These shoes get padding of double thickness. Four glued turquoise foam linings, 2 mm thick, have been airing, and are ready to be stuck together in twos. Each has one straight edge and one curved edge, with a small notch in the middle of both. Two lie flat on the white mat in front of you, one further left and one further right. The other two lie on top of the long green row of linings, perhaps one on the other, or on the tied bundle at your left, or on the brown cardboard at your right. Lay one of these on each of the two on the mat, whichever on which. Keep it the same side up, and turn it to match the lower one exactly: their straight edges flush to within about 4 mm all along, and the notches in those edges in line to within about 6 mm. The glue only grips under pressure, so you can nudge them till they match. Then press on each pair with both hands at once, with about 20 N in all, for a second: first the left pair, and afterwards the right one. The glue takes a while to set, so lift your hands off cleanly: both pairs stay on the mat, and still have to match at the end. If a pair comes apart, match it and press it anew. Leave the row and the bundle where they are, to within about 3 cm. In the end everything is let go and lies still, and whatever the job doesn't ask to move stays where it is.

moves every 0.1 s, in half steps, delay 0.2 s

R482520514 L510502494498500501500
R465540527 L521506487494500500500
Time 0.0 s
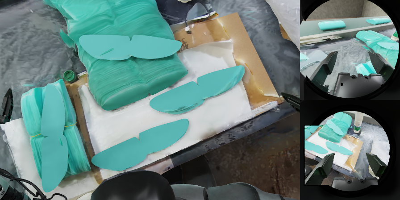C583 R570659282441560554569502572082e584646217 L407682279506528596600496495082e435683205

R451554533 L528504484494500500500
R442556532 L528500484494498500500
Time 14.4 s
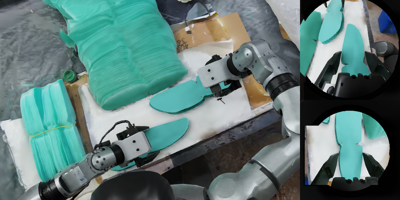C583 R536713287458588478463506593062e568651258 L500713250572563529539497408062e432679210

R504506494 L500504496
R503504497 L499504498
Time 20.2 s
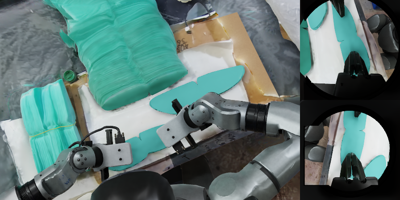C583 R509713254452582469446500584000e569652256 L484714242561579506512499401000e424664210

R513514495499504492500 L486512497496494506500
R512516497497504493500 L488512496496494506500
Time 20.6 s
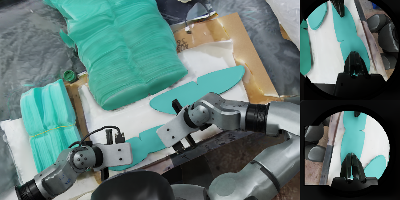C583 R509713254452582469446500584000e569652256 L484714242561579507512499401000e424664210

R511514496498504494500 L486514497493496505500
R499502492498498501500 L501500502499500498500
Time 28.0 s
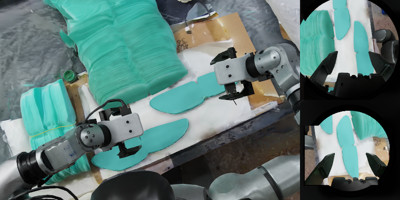C583 R538700287443582489478498598081e574644250 L488699255556582514527497404081e428659227

R498488501 L493488499
R498488501 L491488499
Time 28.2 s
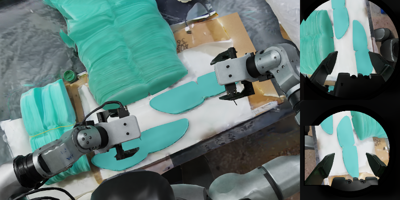C583 R538699287443582489478498598081e575644250 L487698255556582513526497403081e428658225

R499488503 L491488499504504499500
R499490503 L492488501
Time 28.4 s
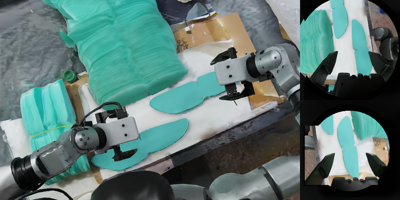C583 R538699287443582489478498598081e575643249 L486698254556582512525497403081e427657224

R499490503 L497490503
R497490503 L500492504
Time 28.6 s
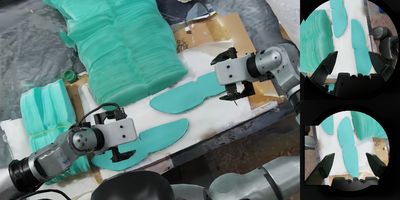C583 R538698286443582489478498598081e575643249 L485697253557582512524498403081e426656223

R497492503 L500494506
R497492503 L500494506
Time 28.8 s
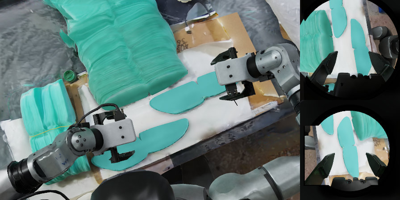C583 R538698287443582489478498598081e575643249 L486697253557582511523498403081e426656223

R499494503 L500494506
R498496501 L500496506
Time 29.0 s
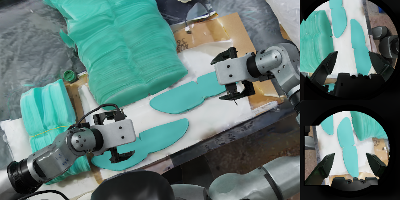C583 R538698287443581489478498598081e575643249 L486697253557581512523498403081e426656223

L500496504
hold
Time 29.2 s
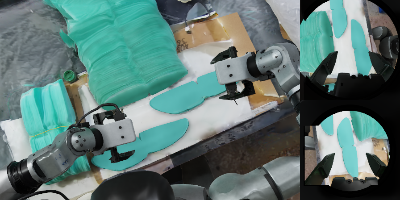C583 R538697287443581489479498598081e575643249 L486697254557581512523498403081e426656223

hold
hold
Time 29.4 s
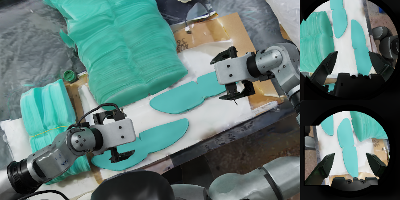C583 R538697287443581489478498598081e575643249 L486696254557581512523499403081e426656223

hold
hold
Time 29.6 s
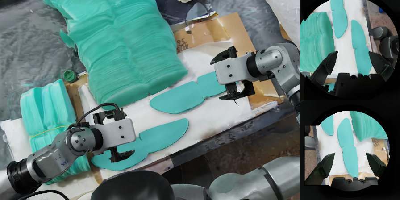C583 R538697287443581489478498598081e575643249 L486696254557581513523499403081e426656223

hold
hold
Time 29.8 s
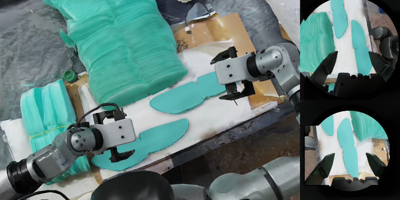C583 R538697287443581489478498598081e575643249 L486696254557581513523499403081e426656223

hold
hold
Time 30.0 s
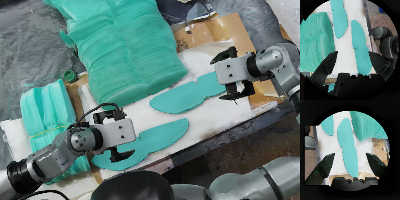C583 R538697287443581489478498598081e575643249 L486696254557581513523499403081e426656223

hold
hold
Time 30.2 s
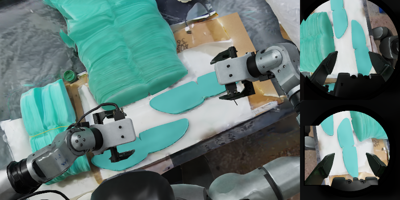C583 R538697287443581489478498598081e575643249 L486696254557581513523499403081e426656223

hold
hold
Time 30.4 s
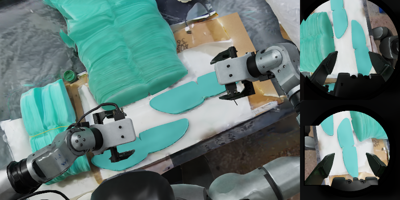C583 R538697287443581489478498598081e575643249 L486696254557581513523499403081e426656223

hold
hold
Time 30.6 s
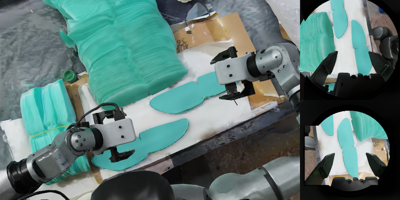C583 R538697287443581489478498598081e575643249 L486696254557581513523499403081e426656223

done
